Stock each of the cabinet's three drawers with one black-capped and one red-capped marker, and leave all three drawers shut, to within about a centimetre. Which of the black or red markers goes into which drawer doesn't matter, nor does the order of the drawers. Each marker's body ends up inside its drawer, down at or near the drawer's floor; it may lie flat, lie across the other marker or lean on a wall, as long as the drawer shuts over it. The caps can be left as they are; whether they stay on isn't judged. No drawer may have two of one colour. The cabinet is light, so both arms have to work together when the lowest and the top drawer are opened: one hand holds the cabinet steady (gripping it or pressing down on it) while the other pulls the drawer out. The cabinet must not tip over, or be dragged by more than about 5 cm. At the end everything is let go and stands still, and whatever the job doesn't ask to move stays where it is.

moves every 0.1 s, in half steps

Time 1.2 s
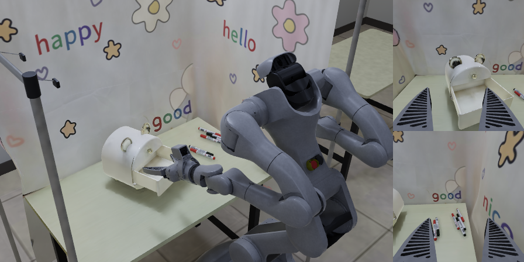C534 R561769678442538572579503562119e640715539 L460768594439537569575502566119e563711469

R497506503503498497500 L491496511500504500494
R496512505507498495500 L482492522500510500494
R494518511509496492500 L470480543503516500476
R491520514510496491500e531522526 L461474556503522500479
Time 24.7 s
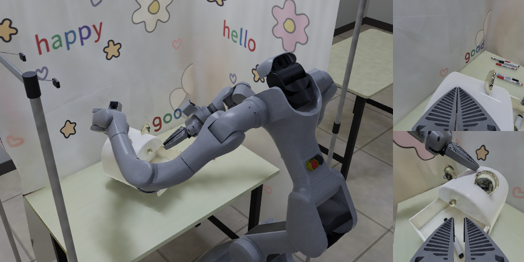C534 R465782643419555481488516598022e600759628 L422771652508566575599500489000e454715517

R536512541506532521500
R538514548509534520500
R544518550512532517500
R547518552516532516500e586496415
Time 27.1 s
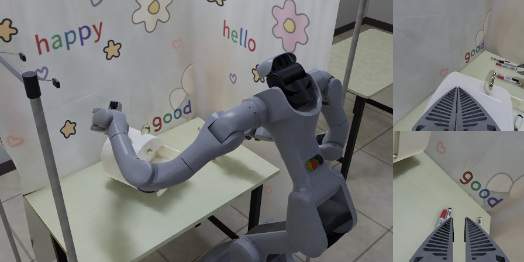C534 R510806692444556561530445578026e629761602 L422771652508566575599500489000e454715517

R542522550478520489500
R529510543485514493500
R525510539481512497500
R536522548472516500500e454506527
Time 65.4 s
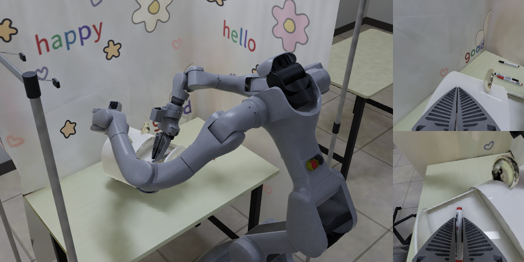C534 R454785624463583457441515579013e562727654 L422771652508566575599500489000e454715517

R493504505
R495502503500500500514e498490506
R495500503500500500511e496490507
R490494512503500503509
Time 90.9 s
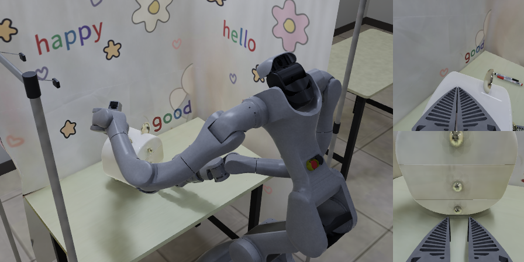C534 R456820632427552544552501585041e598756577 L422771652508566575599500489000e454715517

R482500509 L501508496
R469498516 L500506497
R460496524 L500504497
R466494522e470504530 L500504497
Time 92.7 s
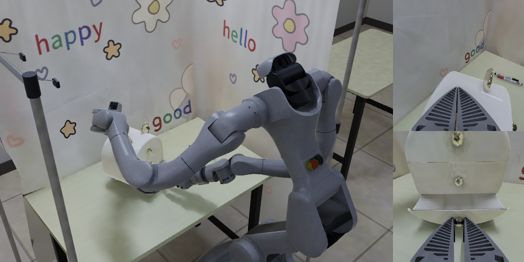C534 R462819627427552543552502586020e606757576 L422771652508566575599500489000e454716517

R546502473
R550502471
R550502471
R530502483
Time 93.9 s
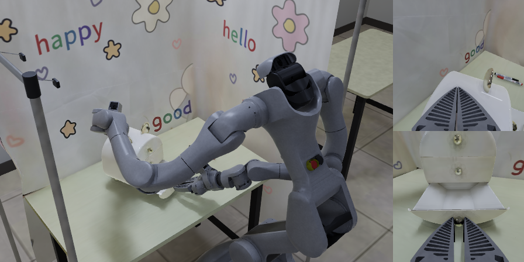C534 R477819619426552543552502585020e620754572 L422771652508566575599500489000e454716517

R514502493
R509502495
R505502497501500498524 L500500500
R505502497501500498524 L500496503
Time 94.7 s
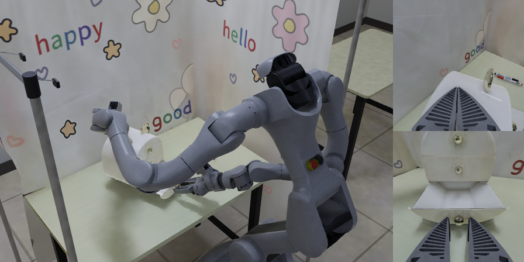C534 R478820618427552544552501586042e622754571 L422771652508566575599500489000e454715517

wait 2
R510492498
R521484494
R540476508498500496500
R556470520496502492500
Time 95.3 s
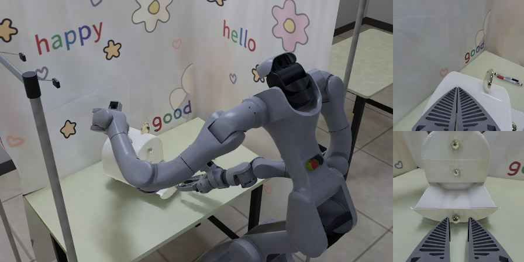C534 R483815619428554544552500585042e626753570 L422770652508566575599500489000e454715517

R544478519497502495500
R537488528497500495500
R538490548495500493500
R540488555492502494500
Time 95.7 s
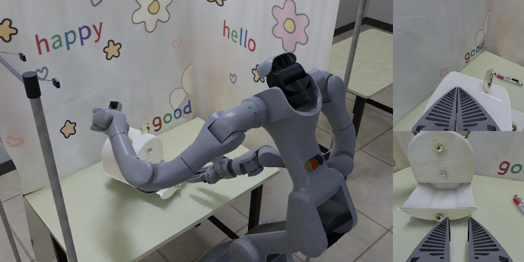C534 R492812628431558544554499584042e630752571 L422770652508566575599500489000e454715517

R527494530495500496500
R522498534495500496505
R525502552495500496505
R526498563495500496500
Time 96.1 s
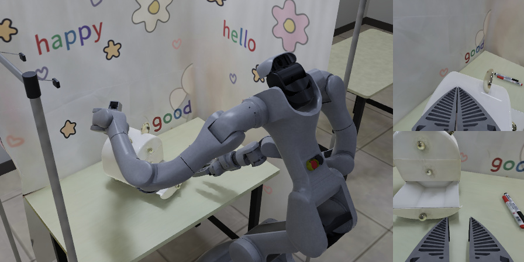C534 R498812637434562543554500584046e631753574 L422770652508566575599500489000e454715517

R514498543
R510498545
R514502558497500500500
R516500568497500497500e488514527
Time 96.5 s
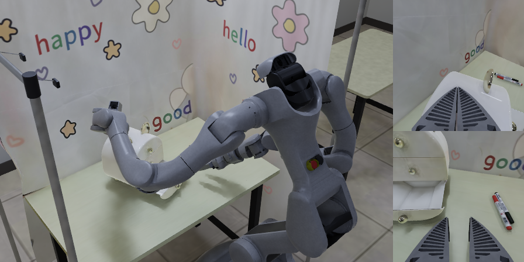C534 R502813649435563542555500584046e631755578 L422770652508566575599500489000e454715517

R508498546
R507498545499498502506
R511502559499498502506
R515504567
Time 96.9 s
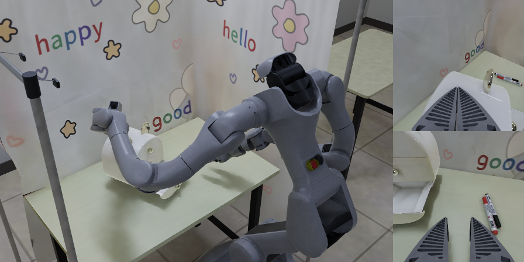C534 R506813660436564542554500584051e630757584 L422770652508566575599500489000e454715517

R508504546
R508504546
R511508559497500500500
R512508567
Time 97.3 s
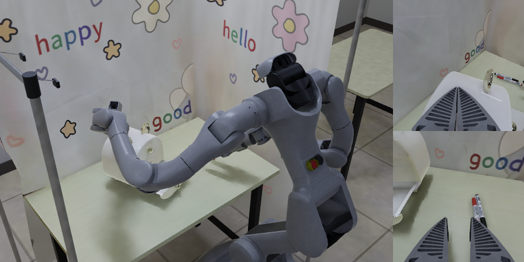C534 R509815672436565542555500584051e629759590 L422770652508566575599500489000e454715517

R506504546
R504502539
R504502539
R502500538
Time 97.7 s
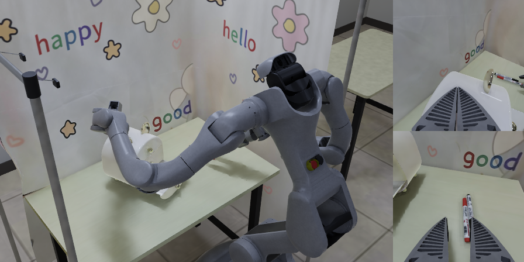C534 R511817680437565542555500584051e629760595 L422770652508566575599500489000e454715517

R498498530
R498496524
R496496520
R496494517
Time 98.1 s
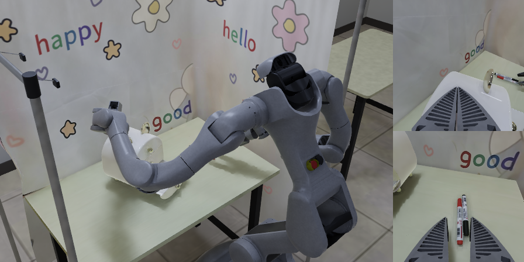C534 R512818684437565542555499584051e628760598 L422770652508566575599500489000e454715517

R494494516
R494494513499500502500e488504508
R494494513
R499496517
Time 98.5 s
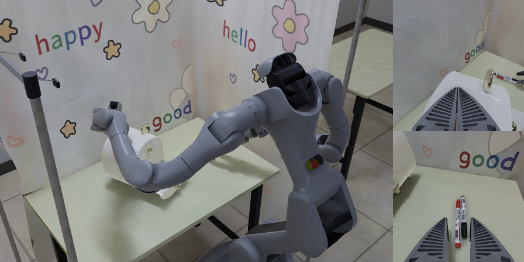C534 R512818686436565541555500584051e627761599 L422770652508566575599500489000e454715517

R502498517
R501496511
R499494507
R498494506
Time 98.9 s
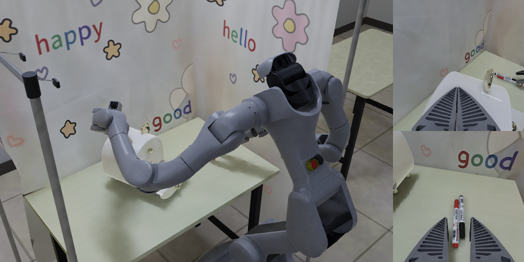C534 R513818687437566541555500584051e627761600 L422770652508566575599500489000e454715517

R498494506
R498494506
R496496505
R496498502
hold
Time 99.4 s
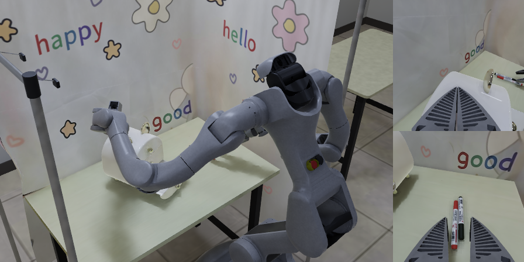C534 R512818688437565541555500584051e627761600 L422770652508566575599500489000e454715517

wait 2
R491506505
R485514508
R470526514
R461536519
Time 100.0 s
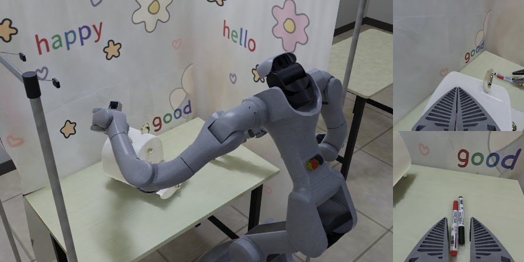C534 R509822690436565541555501584051e624762602 L422770652508566575599500489000e454715517

R464530522
R471522520
R480512512
R488506505
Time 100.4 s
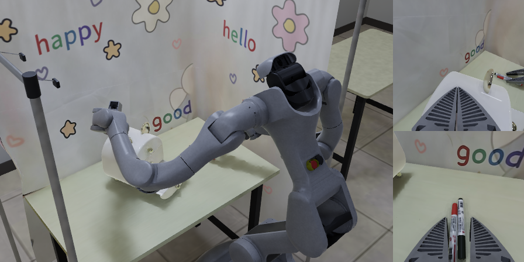C534 R504826693436565541555501584051e619762605 L422770652508566575599500489000e454715517

R494502501500500500460
R498500499500500500460
R498500499500500500470
R498500499500500500473
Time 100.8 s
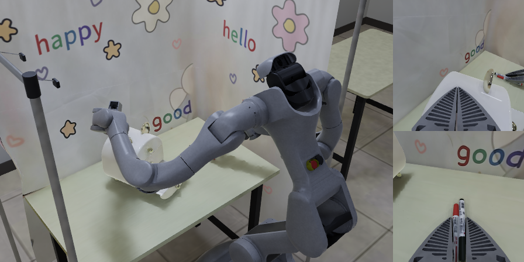C534 R503826693436565541555501584028e619763605 L422770652508566575599500489000e454715517

R500500500500500500473
R500502500501500498473
R500490500502500501490
R500478500503500505490
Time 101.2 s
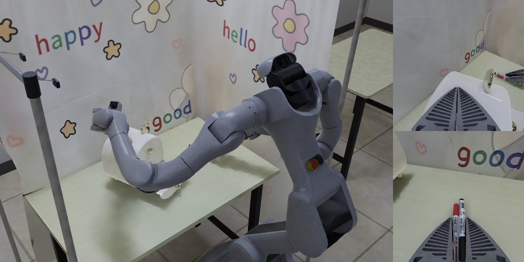C534 R503825693435564541555501584028e619762605 L422770652508566575599500489000e454715517

R503456500506500508490
R504440498508500512490
R501450498507500511490
R503468497503500505490
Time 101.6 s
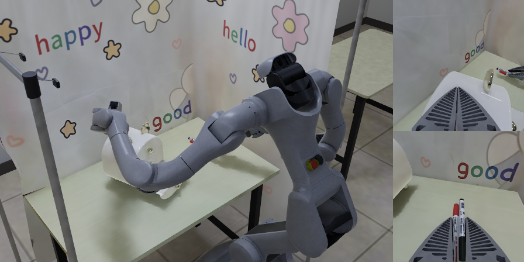C534 R503815694431558544555501584028e623762602 L422770652508566575599500489000e454715517

R503484497
R503496497
R505504497
R505504497
R505504497
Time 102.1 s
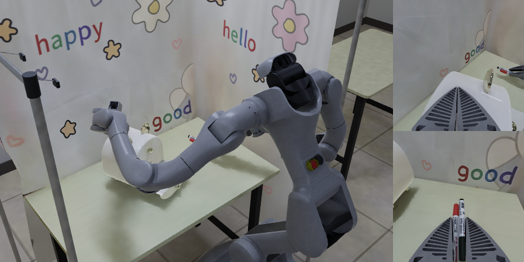C534 R503814693431557545555501584028e623762602 L422770652508566575599500489000e454715517

R504504498
R503502500
hold
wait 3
R496494486503496503490
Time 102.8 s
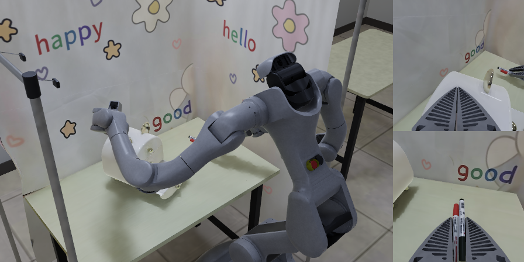C534 R503814693431557545555500584028e624762602 L422770652508566575599500489000e454715517

R491488474506494505490
R479480454511488506490
R475474440515484507490
R476476444513486506490
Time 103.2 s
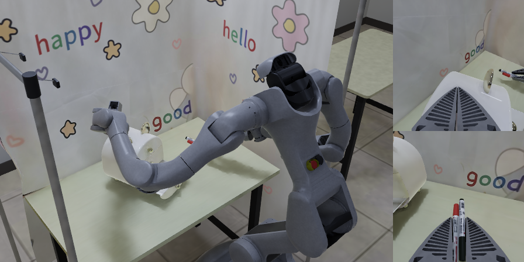C534 R500810684425551543548497588028e630760599 L422770652508566575599500489000e454715517

R479480441512486505490
R477478437512484505490
R475478433513484506490
R485484456509490505490
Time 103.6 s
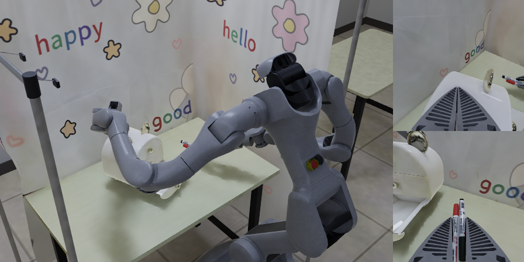C534 R496807672420546539540492591028e635758597 L422770652508566575599500489000e454715517

R485488456507490501490
R479486441508486499490
R477484431508484499490
R486490457507490501490
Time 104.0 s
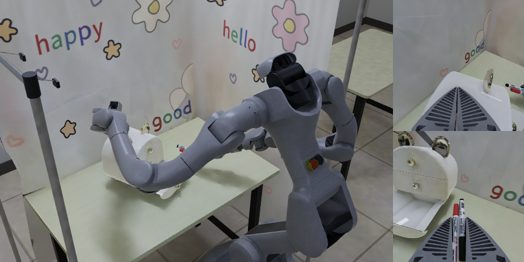C534 R492804661417544534532488594028e638757596 L422770652508566575599500489000e454715517

R485492456505490497490
R477492440505486494490
R473488436507484495490
R479490462504488498490
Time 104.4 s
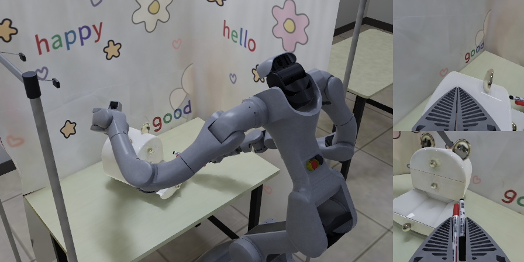C534 R488803650416546527523485596028e638757597 L422770652508566575599500489000e454715517

R477494462502486494490
R468494445501482490490
R464490444501480490490e462516521
R457490451500478487490
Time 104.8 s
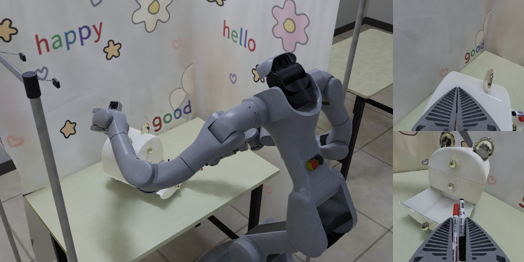C534 R483804638417553515509485599028e633759602 L422770652508566575599500489000e454715517

R449492449496476483490
R459488474499484489490
R456488484496480489490
R451500472491472482490
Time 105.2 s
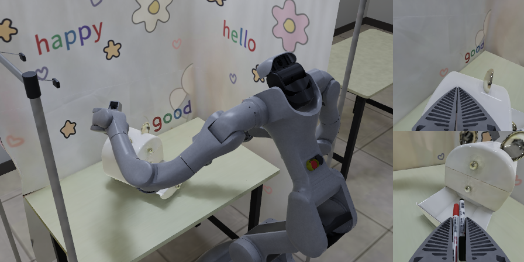C534 R476805630422563500492490599028e619762613 L422770652508566575599500489000e454715517

R442496488491470482490
R440494497492470485490
R445498506492468488490
R451500509489468488490
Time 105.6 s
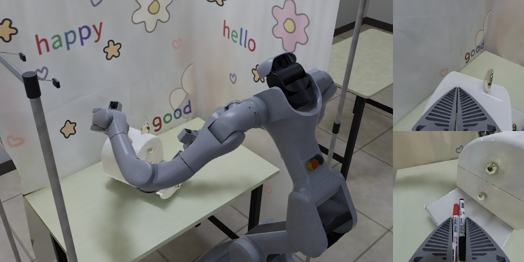C534 R466807626433571477469502595028e600758631 L422770652508566575599500489000e454715517

R457502517489468494490
R460504516488466498490
R473514517489468501490
R480514517489474504490
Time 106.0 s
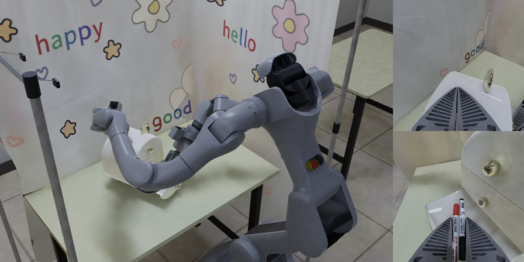C534 R461810628442569456449512585028e589751644 L422770652508566575599500489000e454715517

R486508507492482504490
R492506501495490503490
R495508496495492503490
R499510494496494502490
